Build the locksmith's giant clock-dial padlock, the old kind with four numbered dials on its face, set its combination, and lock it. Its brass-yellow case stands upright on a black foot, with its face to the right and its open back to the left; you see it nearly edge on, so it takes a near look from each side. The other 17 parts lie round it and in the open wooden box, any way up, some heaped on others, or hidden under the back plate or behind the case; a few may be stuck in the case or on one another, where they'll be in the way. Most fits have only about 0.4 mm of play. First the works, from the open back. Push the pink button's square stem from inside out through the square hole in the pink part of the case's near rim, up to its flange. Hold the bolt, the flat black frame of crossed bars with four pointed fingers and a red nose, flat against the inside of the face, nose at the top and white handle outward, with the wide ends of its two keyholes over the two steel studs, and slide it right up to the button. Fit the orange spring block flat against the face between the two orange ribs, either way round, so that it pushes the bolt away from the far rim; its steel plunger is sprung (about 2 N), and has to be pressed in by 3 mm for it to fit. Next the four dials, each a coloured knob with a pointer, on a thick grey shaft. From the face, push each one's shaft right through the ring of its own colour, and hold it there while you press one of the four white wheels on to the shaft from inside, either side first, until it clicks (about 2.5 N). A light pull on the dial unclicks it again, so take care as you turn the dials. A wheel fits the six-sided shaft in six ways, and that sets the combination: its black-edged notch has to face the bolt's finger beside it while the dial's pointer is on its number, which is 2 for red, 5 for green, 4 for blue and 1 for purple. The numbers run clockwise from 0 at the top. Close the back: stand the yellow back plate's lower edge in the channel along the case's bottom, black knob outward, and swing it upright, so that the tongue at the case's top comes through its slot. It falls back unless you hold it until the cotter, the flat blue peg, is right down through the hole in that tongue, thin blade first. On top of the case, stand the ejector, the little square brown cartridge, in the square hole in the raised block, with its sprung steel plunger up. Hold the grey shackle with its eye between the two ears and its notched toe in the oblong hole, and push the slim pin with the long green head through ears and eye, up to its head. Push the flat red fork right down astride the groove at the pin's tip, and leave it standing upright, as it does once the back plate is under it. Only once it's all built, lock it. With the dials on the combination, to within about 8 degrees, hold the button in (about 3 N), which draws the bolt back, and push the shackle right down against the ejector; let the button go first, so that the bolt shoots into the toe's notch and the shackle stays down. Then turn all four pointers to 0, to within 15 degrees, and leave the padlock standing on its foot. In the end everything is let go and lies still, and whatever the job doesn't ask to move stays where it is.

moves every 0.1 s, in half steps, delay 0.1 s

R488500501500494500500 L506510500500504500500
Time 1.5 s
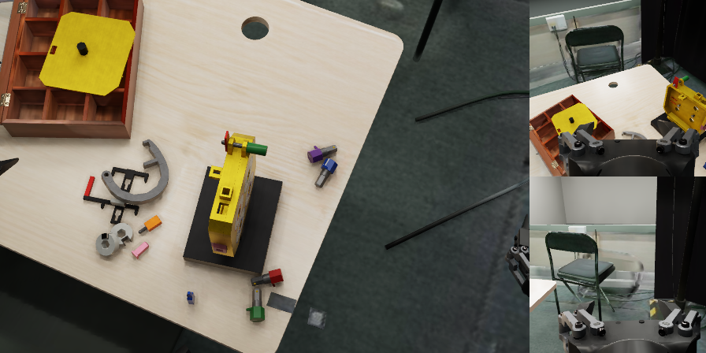C567 R601723325525529592597500474090e558714169 L426682337557558558570502429090e374652204

R476502501500488500500 L514520501500508498500
R470504499498486500500e541486482 L516526501500510496500e486466511
R470506499498486500500e545484482 L514524501500510498500e486460511
R474502499500488498500 L510530500498508500500
